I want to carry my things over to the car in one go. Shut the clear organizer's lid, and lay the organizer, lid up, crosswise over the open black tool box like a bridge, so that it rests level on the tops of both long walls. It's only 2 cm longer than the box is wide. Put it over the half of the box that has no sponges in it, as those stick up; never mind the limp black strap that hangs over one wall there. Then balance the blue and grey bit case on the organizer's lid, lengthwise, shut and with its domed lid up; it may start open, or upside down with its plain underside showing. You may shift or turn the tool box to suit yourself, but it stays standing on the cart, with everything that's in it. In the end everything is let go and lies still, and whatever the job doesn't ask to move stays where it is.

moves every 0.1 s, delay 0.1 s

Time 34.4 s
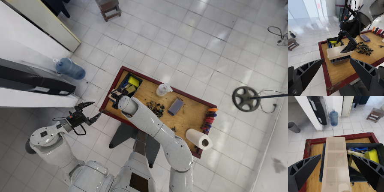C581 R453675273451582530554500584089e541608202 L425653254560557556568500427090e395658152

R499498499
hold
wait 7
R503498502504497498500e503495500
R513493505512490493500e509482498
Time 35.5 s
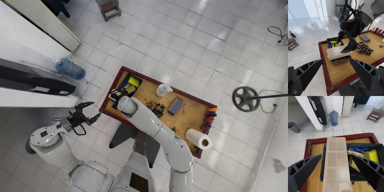C581 R453675273451582531553499585089e542606202 L425653254560557556568500427090e395658152

R527490506521481487500e516466495
R543491501525473480500e521452489
R560497489523467474500e523443482
R574503476517465471500e523440475
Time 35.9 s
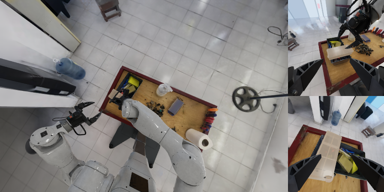C581 R464670273457581540520465591089e548592198 L425653254560557556568500427090e395658152

R586508465509467470500e520442469
R588509459503472472500e516450467
R578507461499479477500e512461470
R551504473498488485500e507477480
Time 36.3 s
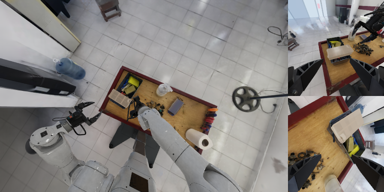C581 R496673259473590534463458583089e555571188 L425653254560557556568500427090e395658152

R522502489499496494500e503491492
R505501497
hold
hold
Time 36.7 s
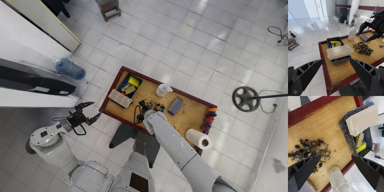C581 R504673254478593531454462580089e556566183 L425653254560557556568500427090e395658152

hold
R510505502500499498500e500501500
R534515507501497492500e501502502
R566527512503495485500e501504503
R591536510502494480500e502506505
R608538502499492476500e502508505
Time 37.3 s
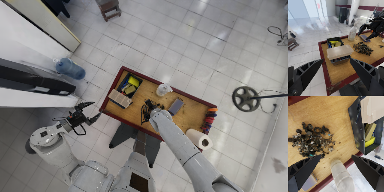C581 R523680258490594533443468576089e557567184 L425653254560557556568500427090e395658152

R612533494496491476500e503508505
R604525487494492478500e502507505
R585516484494493482500e502506504
R554509488495495488500e501504502
